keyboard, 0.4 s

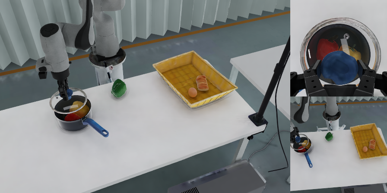R -361 870 928, -1 100 0, -16 0 99, 58. Camera 1050, 0 69 72, 100 0 0

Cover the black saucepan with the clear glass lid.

> a7 f2 s2 q1 x40
